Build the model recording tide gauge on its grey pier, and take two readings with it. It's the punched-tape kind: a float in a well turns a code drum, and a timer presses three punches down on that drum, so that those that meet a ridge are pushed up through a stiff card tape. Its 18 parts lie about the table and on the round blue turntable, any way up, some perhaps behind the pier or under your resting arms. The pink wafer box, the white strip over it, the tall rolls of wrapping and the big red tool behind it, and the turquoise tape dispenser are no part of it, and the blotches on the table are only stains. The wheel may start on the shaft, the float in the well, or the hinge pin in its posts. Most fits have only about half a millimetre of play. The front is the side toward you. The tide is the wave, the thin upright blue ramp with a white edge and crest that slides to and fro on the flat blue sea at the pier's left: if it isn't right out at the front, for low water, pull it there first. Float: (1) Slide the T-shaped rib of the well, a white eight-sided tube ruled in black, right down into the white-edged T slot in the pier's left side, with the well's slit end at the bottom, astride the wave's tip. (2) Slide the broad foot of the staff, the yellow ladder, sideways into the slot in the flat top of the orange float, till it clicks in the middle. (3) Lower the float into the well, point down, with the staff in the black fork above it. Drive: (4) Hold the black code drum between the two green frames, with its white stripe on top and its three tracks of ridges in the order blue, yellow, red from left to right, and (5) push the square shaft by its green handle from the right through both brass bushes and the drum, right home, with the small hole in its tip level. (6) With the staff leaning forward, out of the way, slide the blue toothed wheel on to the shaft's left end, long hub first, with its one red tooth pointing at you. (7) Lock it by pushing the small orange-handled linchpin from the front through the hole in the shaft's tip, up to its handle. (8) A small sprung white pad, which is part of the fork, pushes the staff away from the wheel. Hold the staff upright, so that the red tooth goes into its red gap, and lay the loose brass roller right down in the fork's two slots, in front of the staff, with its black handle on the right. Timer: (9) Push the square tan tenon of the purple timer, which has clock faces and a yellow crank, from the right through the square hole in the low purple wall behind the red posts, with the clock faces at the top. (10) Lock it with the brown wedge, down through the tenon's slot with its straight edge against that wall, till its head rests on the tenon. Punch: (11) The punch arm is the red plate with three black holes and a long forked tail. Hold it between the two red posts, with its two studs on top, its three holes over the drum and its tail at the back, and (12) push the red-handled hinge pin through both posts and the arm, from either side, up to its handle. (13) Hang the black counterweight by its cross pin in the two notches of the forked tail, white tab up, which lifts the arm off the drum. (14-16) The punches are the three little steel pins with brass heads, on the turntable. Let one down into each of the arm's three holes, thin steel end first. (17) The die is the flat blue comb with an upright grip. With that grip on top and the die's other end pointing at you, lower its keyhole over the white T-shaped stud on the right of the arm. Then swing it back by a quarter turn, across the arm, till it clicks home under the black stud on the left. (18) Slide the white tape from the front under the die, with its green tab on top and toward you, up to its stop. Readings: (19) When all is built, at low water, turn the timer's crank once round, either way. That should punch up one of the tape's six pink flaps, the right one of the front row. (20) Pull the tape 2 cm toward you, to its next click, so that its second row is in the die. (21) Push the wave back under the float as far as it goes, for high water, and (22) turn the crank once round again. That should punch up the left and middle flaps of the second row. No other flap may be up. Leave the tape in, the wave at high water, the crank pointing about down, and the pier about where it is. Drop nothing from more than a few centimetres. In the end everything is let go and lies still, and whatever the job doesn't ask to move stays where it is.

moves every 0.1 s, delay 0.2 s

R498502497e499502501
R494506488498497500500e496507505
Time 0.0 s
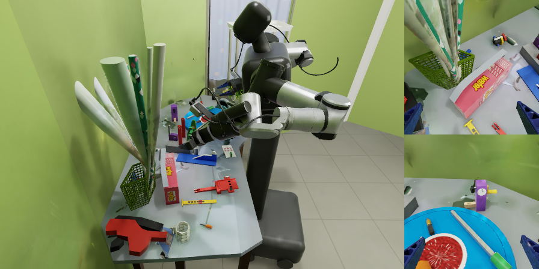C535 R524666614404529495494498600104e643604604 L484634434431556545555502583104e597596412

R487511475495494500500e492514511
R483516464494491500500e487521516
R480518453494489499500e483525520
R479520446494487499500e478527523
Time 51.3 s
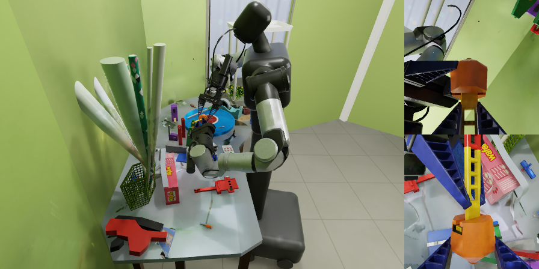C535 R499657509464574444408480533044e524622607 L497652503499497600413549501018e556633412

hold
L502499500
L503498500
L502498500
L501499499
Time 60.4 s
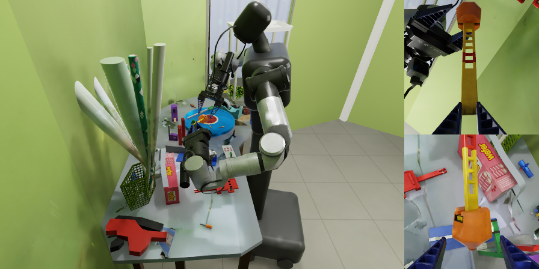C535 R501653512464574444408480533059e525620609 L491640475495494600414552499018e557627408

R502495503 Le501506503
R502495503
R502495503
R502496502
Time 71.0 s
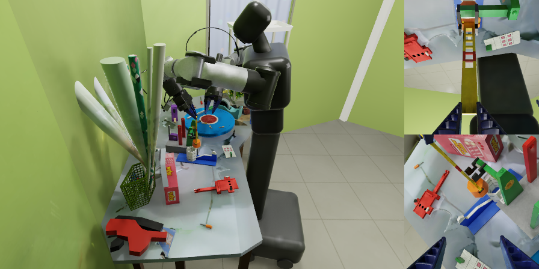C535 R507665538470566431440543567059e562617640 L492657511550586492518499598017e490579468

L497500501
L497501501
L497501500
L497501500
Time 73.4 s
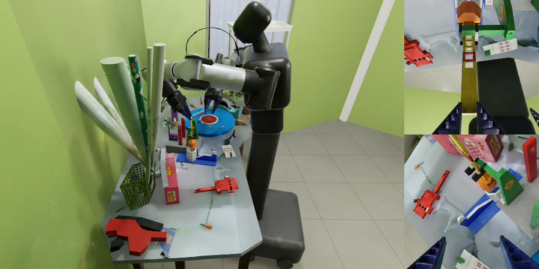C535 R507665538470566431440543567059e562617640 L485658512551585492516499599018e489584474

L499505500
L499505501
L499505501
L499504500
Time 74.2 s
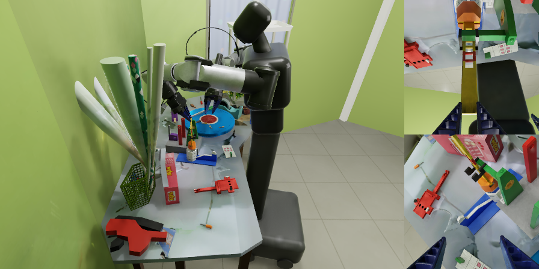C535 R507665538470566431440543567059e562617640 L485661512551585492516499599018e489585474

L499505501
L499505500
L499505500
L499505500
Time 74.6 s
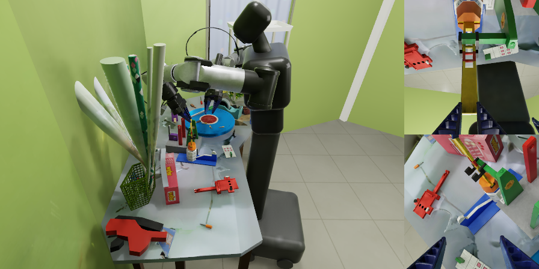C535 R507665538470566431440543567059e562617640 L485662512551585492516499599018e489586475

L499505500
L499504500
L499504500
L499505500
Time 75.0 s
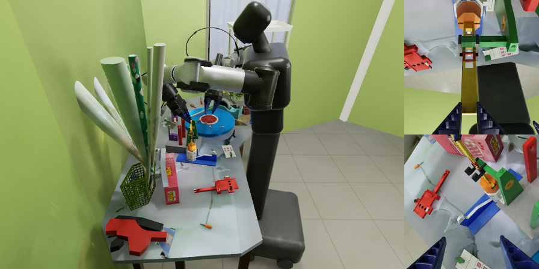C535 R507665538470566431440543567059e562617640 L484663512551585492516499599018e489587475

L500506500
L500500500
hold
hold
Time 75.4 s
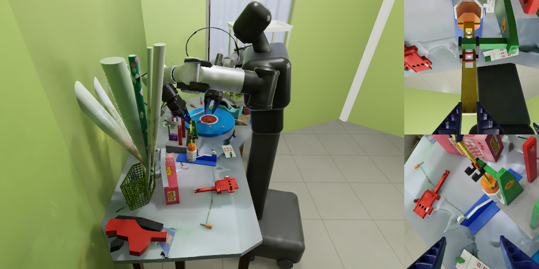C535 R507665538470566431440543567059e562617640 L484664512551585492516499599018e489587475

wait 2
L499499500
L499498500
L499497500
L499499500
L499501500
L500503500
L500504500
L500504500
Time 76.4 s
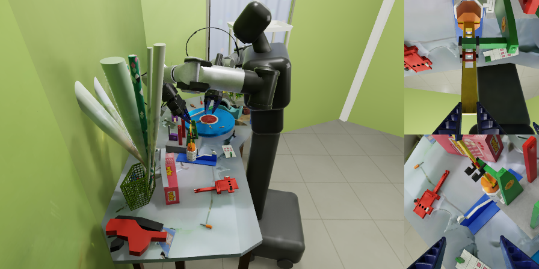C535 R507665538470566431440543567059e562617640 L484664512551586492516499599018e489587475

L500504500
L500504500
L500504500
L500504500
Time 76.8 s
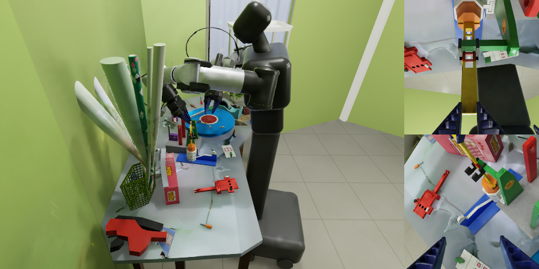C535 R507665538470566431440543567059e562617640 L484665512551586492516499599018e489587475

L500504500
L500505500
L500504500
L500503500
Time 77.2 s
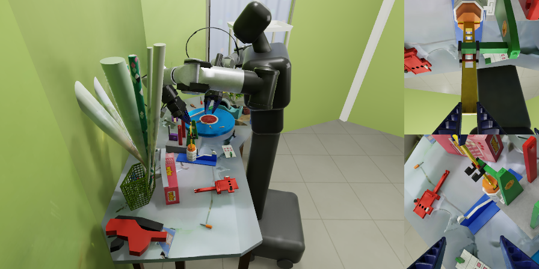C535 R507665538470566431440543567059e562617640 L484666512551586492516499599018e489588475

L500504500
L500505500
L500504500
L500504500
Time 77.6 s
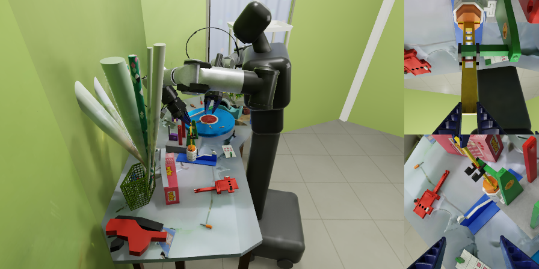C535 R507665538470566431440543567059e562617640 L484668512551586492516499599018e489589475

L500503500
L500504500
L500504500
L500505500
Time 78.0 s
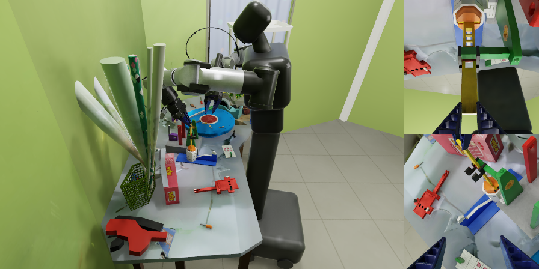C535 R507665538470566431440543567059e562617640 L484668512551586492516499599018e489589475

L500504500
L500505500
L499503500
L500503500
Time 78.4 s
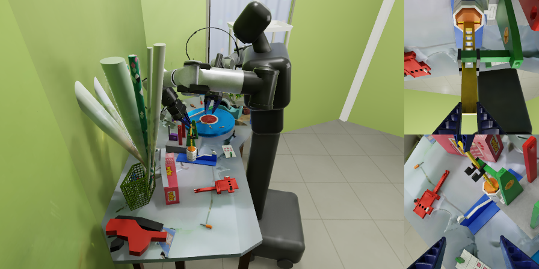C535 R507665538470566431440543567059e562617640 L484670512551586492516499599018e489590476

L500504500
L500505500
L500505500
L500504500
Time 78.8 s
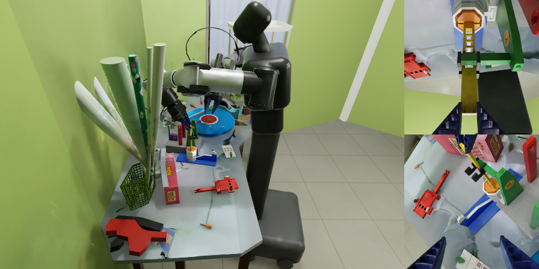C535 R507665538470566431440543567059e562617640 L484671512551586492516499599018e489591476

L500503500
L500503500
L500504500
L500505500
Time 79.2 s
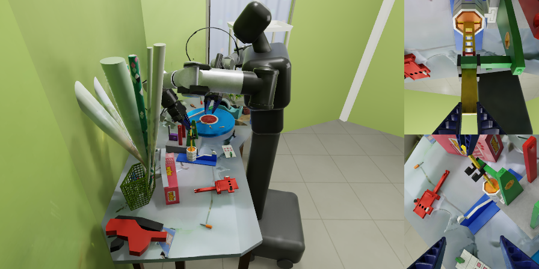C535 R507665538470566431440543567059e562617640 L484672512551586492516499599018e489592476

L500505500
L500505500
L500503500
L500503500
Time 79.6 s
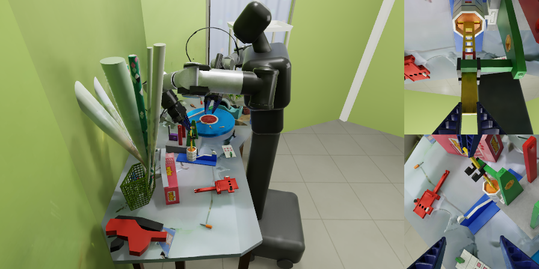C535 R507665538470566431440543567059e562617640 L484674512551586492516499599018e489592476

L500504500
L500505500
L500504500
L500504500
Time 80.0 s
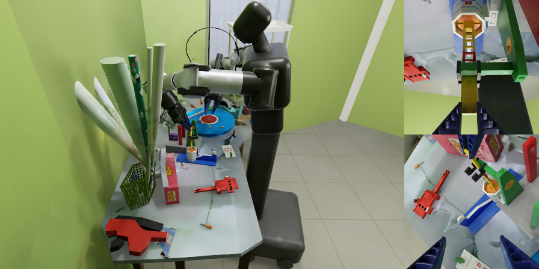C535 R507665538470566431440543567059e562617640 L484675512551586492516499599018e489593477

L500503500
L500502500
hold
hold
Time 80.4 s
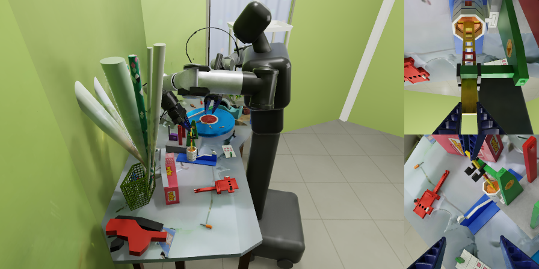C535 R507665538470566431440543567059e562617640 L484675512551586492516499599018e489593476

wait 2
L501501500500500502490
L502501499
L503501499500500503490
L503501499
L503501499500501502490
L502501499500500502490
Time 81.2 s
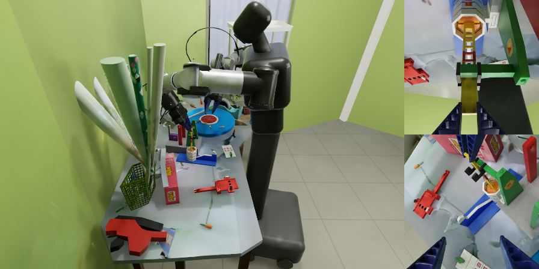C535 R507665538470566431440543567059e562617640 L485675512549587492516500599018e489591474

L502501499500500502490
L503501499501500503490
L503500499501500503490e500499489
L503500499e500501490
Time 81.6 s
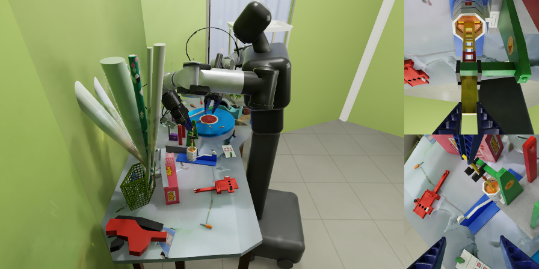C535 R507665538470566431440543567059e562617640 L487676511546588493516500599017e489590471

L503500500500500502490
L503500500
L502500499501501502490
L503500499501500502490
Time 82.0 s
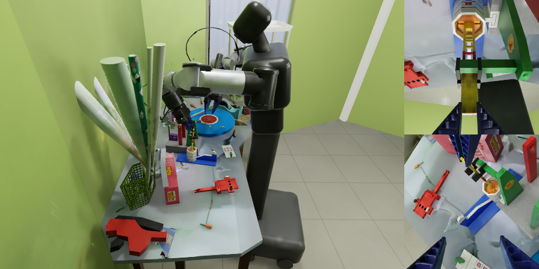C535 R507665538470566431440543567059e562617640 L488676511543590493516500599017e489589468

L503500500500500503490
L503500500
L503500499501500502490
L502500499
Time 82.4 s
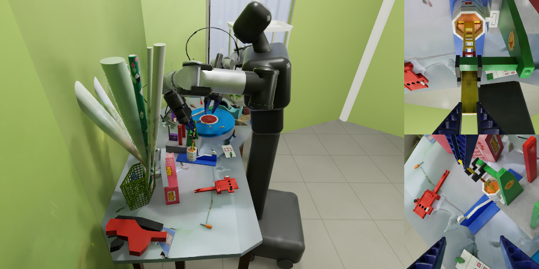C535 R507665538470566431440543567059e562617640 L489676511541591494516500599017e489587466

hold
hold
hold
hold
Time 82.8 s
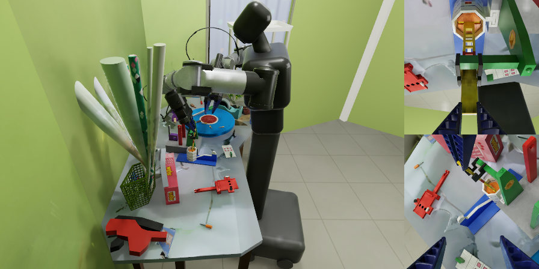C535 R507665538470566431440543567059e562617640 L489676511540592494516499599018e489586465

L500499500500500501516
L500499500500500501516
L500499500500500500513
hold
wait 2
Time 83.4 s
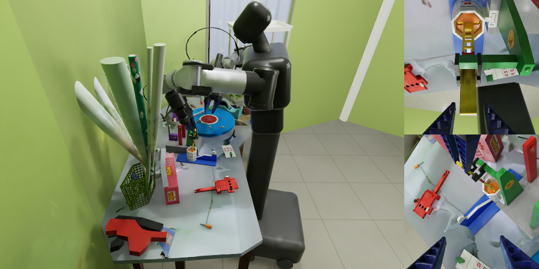C535 R507665538470566431440543567059e562617640 L489676511539592494516499599032e489586465

hold
L497491501
L493482501
L485470503
L482463504
L480457505
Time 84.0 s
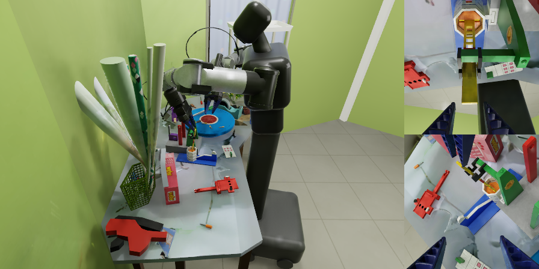C535 R507665538470566431440543567059e562617640 L487669511540591494516500599032e489583466

L480455505
L482460505500500501540
L484467505500500501540
L491482504501500501540
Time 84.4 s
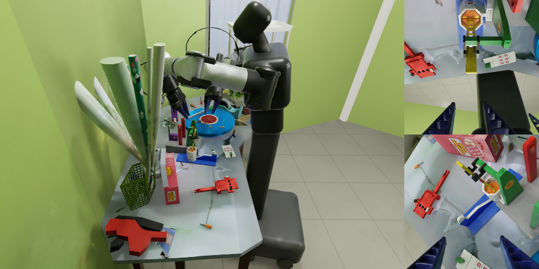C535 R507665538470566431440543567059e562617640 L479652512540592493516500599046e490578469

L497495503501500501522e502494504
L500500501500500500510e501496503
hold
hold
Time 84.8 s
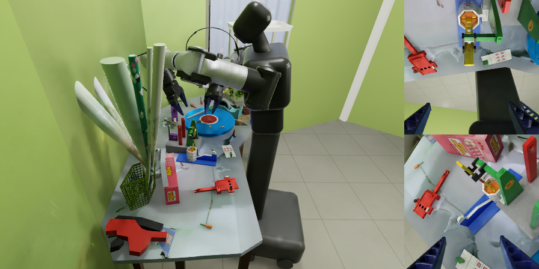C535 R507665538470566431440543567059e562617640 L477647513539592494516500599087e491576472

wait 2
L498502500e500501500
L492509498499499503500e499504500
L485521495497497507500e498507498
L479530495497496509500e497511498
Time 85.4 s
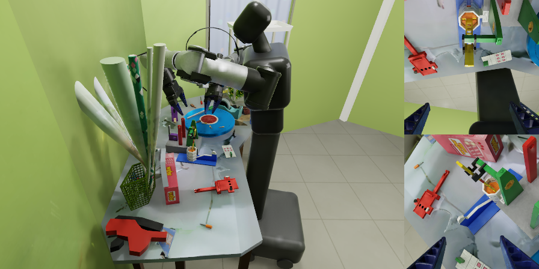C535 R507665538470566431440543567059e562617640 L475650512536593493515502599087e491577473

L473536492496496511500e496515498
L468542491496496514500e496518498
L465545492496496515500e496520497
L463547492497497516500e497523497
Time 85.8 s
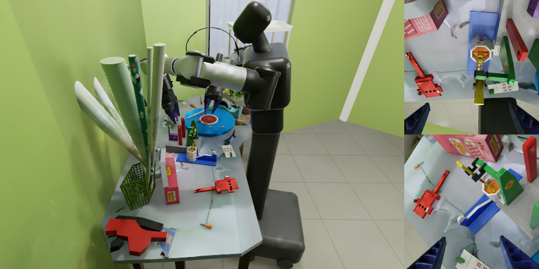C535 R507665538470566431440543567059e562617640 L461665509518598489508510599087e490583472

L461547493498498518500e497524496
L461546494499500518500e498525494
L464544499501502517500e499526495
L466541502503502517500e500526494
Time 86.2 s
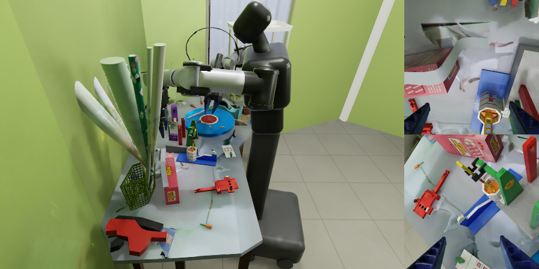C535 R507665538470566431440543567059e562617640 L443684506490599486502514599087e489593470

L470536506504504516500e501525494
L475533510505506515500e502525495
L480530514506506513500e503523495
L486526515506506511500e503522496
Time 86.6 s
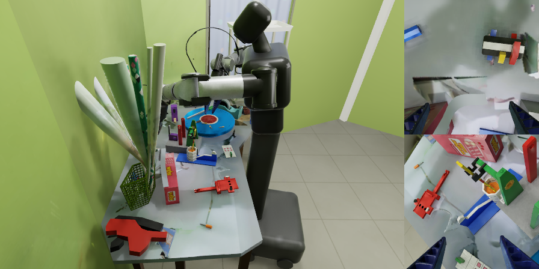C535 R507665538470566431440543567059e562617640 L431697508468594492505510599087e489601469

L490522516506506509500e504520496
L495519516505506507500e504517497
L498515515505505506500e503513497
L500510512504504504500e502509497
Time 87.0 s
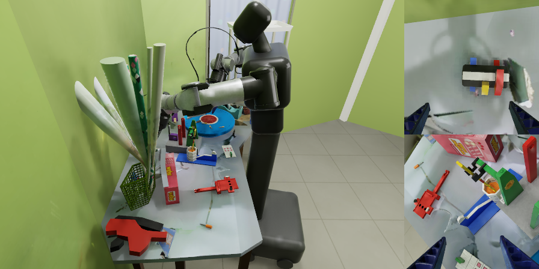C535 R507665538470566431440543567059e562617640 L425705514454589503512503599087e490609467

L501506506502503502500e502506498
L501503503e501503499
L501501502
hold
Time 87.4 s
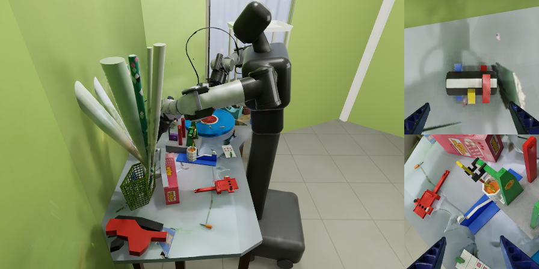C535 R507665538470566431440543567059e562617640 L425708517450586508516500599087e491612466

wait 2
L497505501
L494509502
L493512500
L492513500
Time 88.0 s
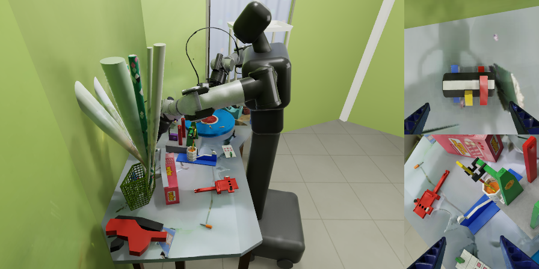C535 R507665538470566431440543567059e562617640 L424710518450586509517500599087e491614468

L494510499
L494509499
L494510500
L496507499
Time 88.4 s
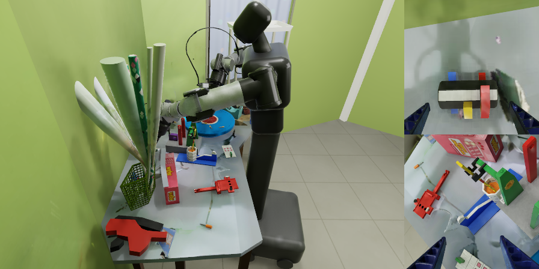C535 R507665538470566431440543567059e562617640 L421714518450586509517500599087e493617472

L496505498
L496506500
L497506500
L497505499
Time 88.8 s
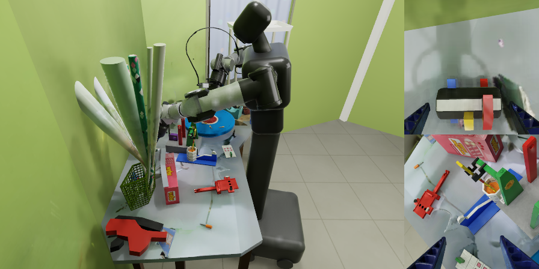C535 R507665538470566431440543567059e562617640 L419717519450586509517500599087e494620475

L498503499
hold
L499500499501500499460
L500500499501500499460
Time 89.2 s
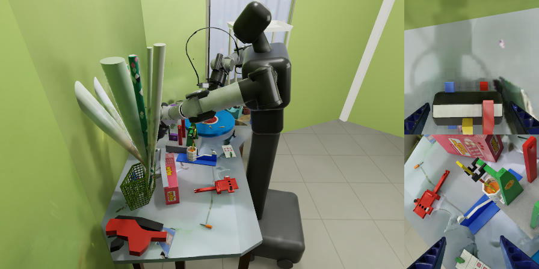C535 R507665538470566431440543567059e562617640 L419718519450586508517500599087e494621477

L499500498500499500460
L500500499500500500460
L500500499500500500460
L500500499500500500460
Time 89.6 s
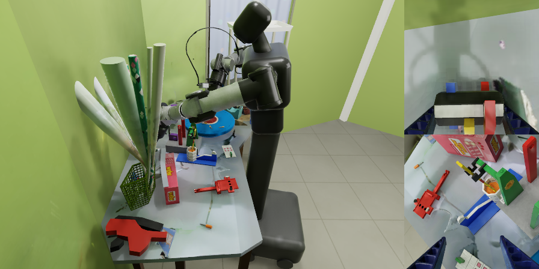C535 R507665538470566431440543567059e562617640 L419718519451587509516499599066e494621477

L500493499
L500486500
L498478502
L499474502
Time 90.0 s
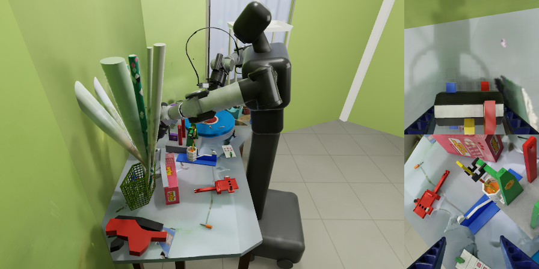C535 R507665538470566431440543567059e562617640 L419715518451587509516499599066e493619474

L499483502
L499493503
L501499502
L500499502
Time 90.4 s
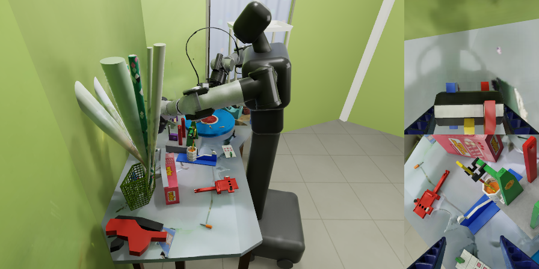C535 R507665538470566431440543567059e562617640 L419710518451587509516499599066e492615472

hold
hold
hold
hold
